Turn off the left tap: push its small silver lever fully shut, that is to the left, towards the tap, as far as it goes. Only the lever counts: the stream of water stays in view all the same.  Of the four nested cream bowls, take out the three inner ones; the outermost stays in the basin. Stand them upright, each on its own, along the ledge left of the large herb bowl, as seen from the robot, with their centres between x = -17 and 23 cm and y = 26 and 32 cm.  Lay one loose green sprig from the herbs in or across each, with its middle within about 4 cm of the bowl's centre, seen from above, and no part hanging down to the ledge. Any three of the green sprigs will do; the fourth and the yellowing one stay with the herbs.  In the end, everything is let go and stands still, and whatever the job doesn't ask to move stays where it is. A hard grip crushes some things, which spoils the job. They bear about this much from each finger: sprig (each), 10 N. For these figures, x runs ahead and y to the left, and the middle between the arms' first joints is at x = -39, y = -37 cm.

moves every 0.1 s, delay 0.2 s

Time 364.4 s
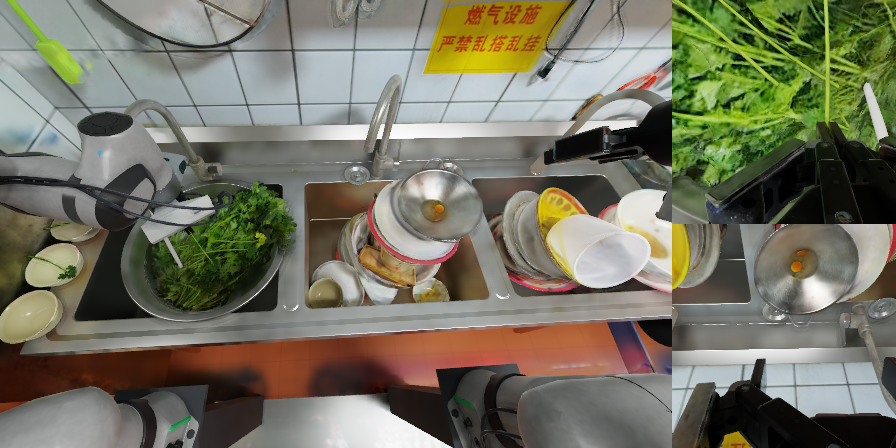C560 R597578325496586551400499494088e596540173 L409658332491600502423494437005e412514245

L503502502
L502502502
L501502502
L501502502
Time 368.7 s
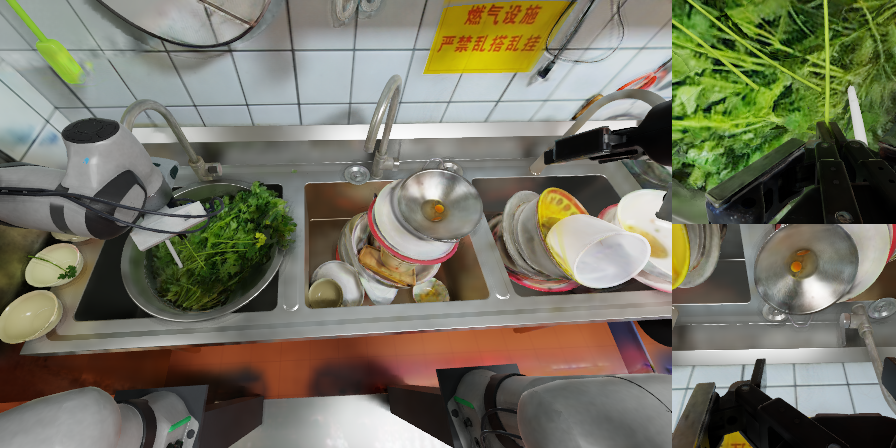C560 R597578325496586551400499494088e596540173 L406658328491600502423494437005e413514241

L500500502
hold
hold
hold
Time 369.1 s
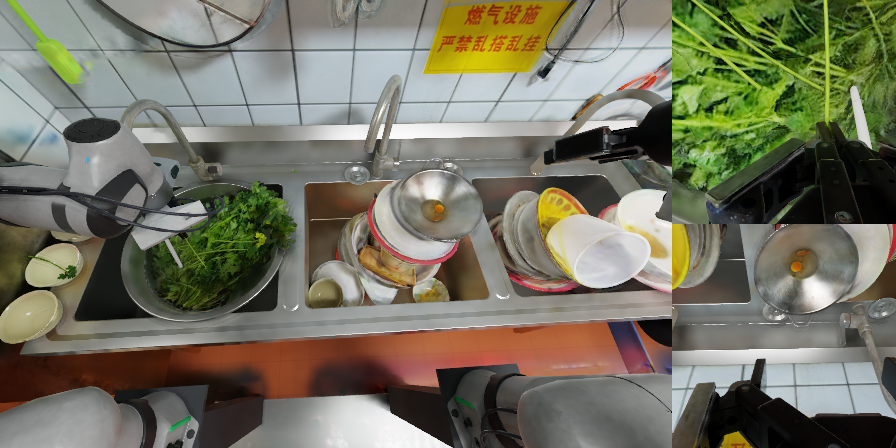C560 R597578325496586551400499494088e596540173 L406658329492600501423495437005e412514242

hold
L502499503
L504499505
L506499507
L507499508
L508500507
L508500507
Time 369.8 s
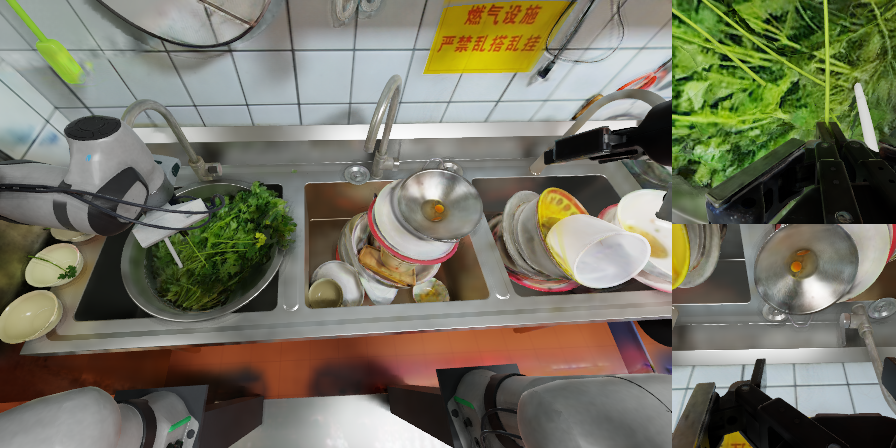C560 R597578325496586551400499494088e596540173 L407658331492600502422495437005e412514243

L507500505
L505500502
L503500500
L502500499
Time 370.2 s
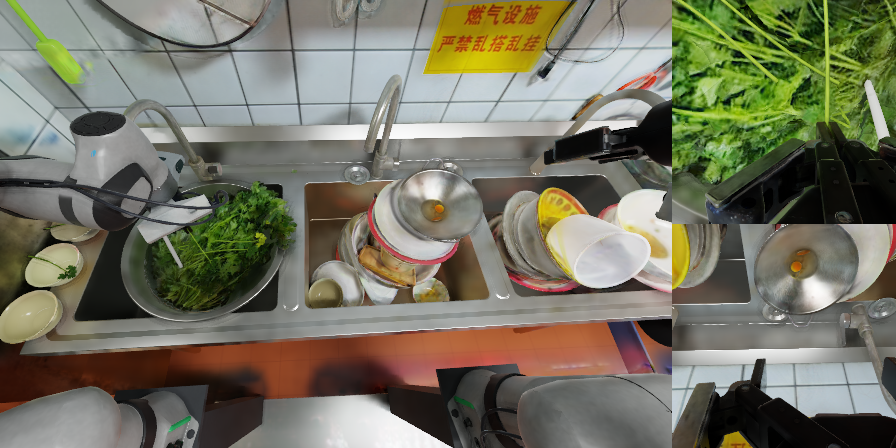C560 R597578325496586551400499494088e596540173 L408657333493600503422496437005e412514244

L502500498
L502500498
L502500498
hold
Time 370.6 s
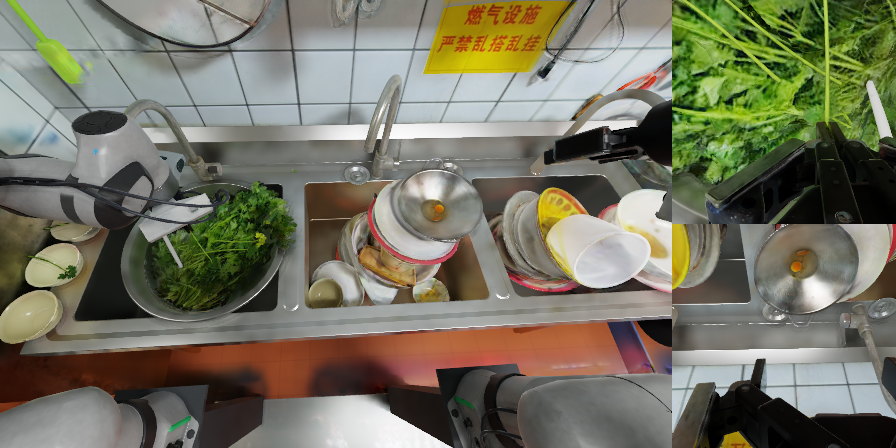C560 R597578325496586551400499494088e596540173 L409658333493600502423496437005e412514245

hold
hold
L498500500
L498500500
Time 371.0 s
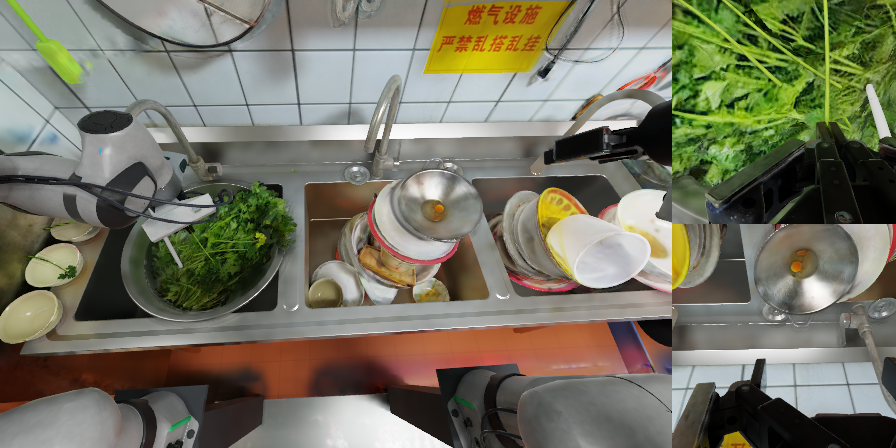C560 R597578325496586551400499494088e596540173 L410658333492600501423495436005e412514245

L498500500
L498500500
L498500500
hold
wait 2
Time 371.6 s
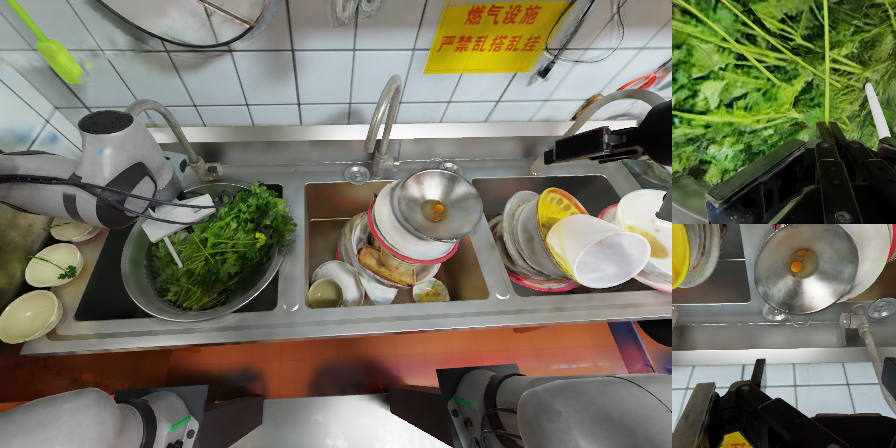C560 R597578325496586551400499494088e596540173 L409658333492600501423494437005e412514245

L502500503
L505499506
L507499508
L508500509
L509501509
